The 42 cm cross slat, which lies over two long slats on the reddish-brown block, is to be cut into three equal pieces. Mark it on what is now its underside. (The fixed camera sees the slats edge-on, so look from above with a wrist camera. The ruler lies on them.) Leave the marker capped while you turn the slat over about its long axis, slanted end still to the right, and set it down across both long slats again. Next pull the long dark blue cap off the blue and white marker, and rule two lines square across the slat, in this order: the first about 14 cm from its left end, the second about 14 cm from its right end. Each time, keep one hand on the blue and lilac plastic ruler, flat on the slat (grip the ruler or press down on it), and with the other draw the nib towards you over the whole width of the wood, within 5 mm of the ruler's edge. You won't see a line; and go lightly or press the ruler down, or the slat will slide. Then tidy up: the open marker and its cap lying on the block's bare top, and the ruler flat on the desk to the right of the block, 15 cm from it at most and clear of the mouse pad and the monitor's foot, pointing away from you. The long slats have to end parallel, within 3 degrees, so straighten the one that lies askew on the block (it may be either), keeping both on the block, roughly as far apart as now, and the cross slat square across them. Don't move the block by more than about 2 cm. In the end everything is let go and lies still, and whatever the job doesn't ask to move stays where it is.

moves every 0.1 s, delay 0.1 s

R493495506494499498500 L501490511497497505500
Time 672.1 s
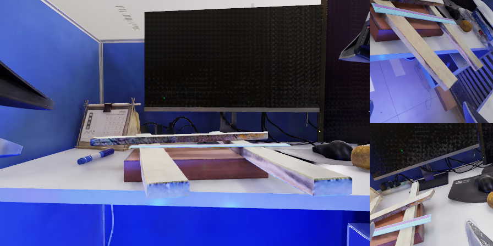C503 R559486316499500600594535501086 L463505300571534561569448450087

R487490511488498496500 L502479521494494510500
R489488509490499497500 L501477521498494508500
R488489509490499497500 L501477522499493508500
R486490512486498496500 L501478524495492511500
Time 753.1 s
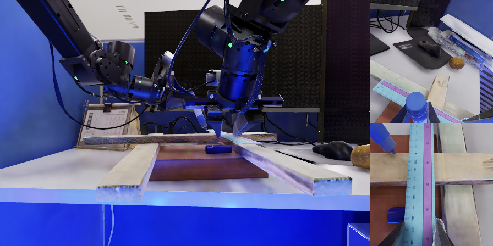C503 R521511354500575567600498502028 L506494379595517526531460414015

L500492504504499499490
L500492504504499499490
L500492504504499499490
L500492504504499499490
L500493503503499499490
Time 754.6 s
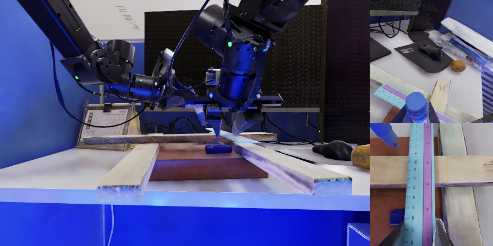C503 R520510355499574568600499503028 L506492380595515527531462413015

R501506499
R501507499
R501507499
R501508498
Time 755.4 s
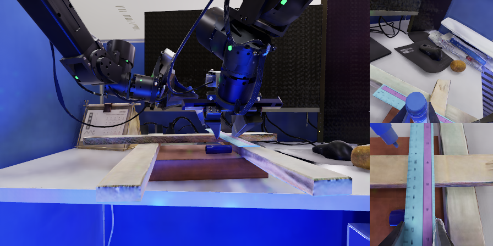C503 R520512355499573568600499503028 L506492380595515527531462413015

R501508498
R502509498
R502509498
R501509498
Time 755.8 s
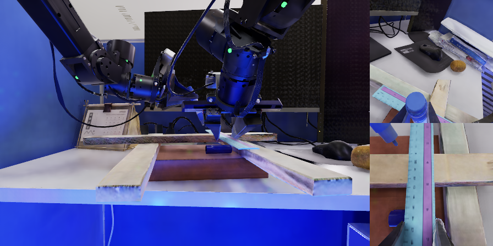C503 R520512355499573568600499502028 L506492380595515527531462413015

R502510498
R502510497
R500500500500500500490
hold
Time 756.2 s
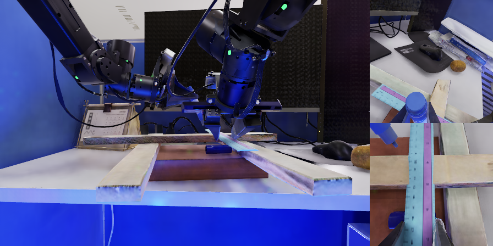C503 R520513356499572569600499502028 L506492380595515527531462413015

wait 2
R500502499
R500503499
R501503499
R501503500
R500503500
R500503499
R501503500
R501503500
R500503500
R500502499
R500502499
R501502499
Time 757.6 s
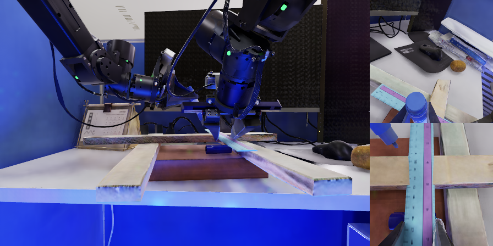C503 R520513356499572569600499502028 L506492380595515527531462413015

R501502499
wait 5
L501502499
L503505498
L504506498
L505509497
L504511497
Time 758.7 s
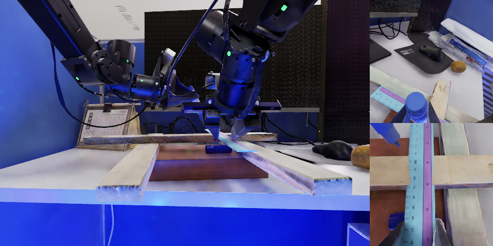C503 R520513356499572569600499502028 L507492379595514528531463412015

L504511498
L502508498
L502506498
L501504499
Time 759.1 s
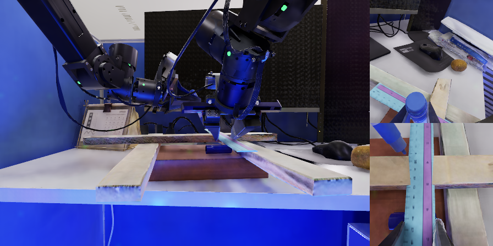C503 R520513356499572569600499502028 L508494379595514528531463413015

L501504499
L501504499
L501504499
L501503499
L500502499
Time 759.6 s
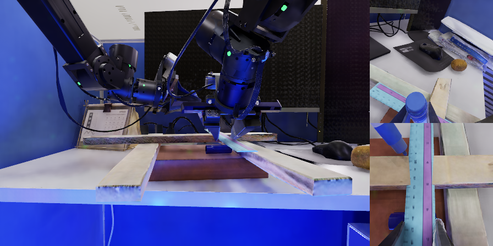C503 R520513356499572569600499502028 L508495379595515528531463413015

hold
hold
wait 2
L500502499
L500502499
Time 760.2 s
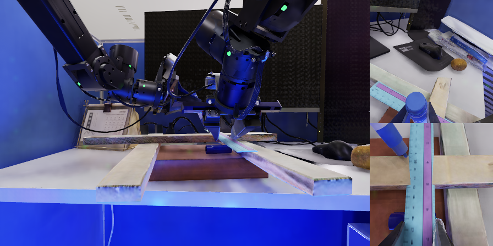C503 R520513356499572569600499502028 L508495379595515527531462413015

L500502499
L501502500
L501503500
L501503500
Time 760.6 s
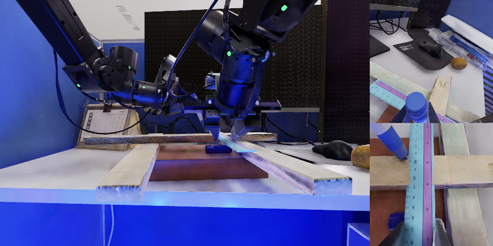C503 R520513356499572569600499502028 L508496379595515527531462413015

L500502500
L500503500
L500504500
L500505499
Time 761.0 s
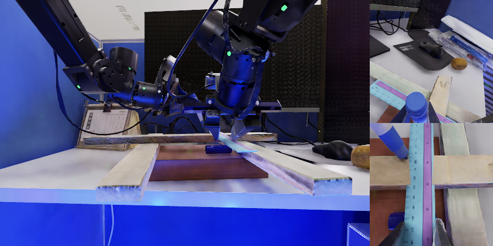C503 R520513356499572569600499502028 L508496379595514527531462413015

L500506499
L500507500
L500500500500500500490
hold
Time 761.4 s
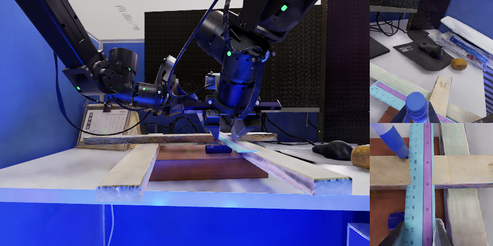C503 R520513356499572569600499502028 L508496379595513527530463412015

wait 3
L500503500
L500503500
L500503500
L500502500
L500509498
L500510496
L500510494
L501509493
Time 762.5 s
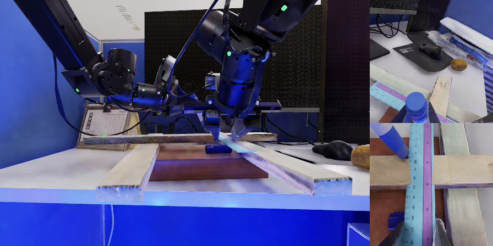C503 R520513356499572569600499502028 L508496378595511528530465411015

L501509491497500501490
L501509490496501501490
L502509489496502502490
L502509487495502502490
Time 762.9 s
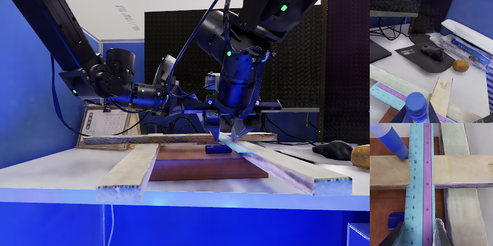C503 R520513356499572569600499502028 L507496377595511530532467411015

L502509486495503502490
L503508486496503501490
L504508486496503501490
L504507486496503501490
